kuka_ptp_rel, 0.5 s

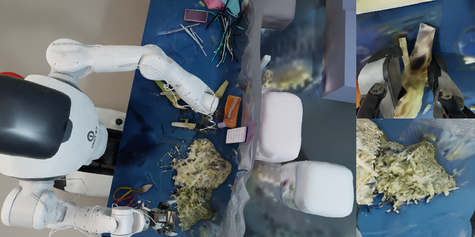R joints -90 -75 91 -127 -74 1 63, 455 -244 221, 82 12 -57, 14 -99 -1, 120. L joints 3 -74 48 -44 49 -41 -6, 534 260 18, 13 0 -99, -97 23 -12, 24. Camera 428 -72 1315, -3 22 -98, 99 16 0

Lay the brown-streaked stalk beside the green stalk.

L: PTP_REL {A1 -1.45, A2 0.87, A3 -0.07, A4 -2.28, A5 -0.59, A6 0.00, A7 -1.10}
L: GRIP(0.0)
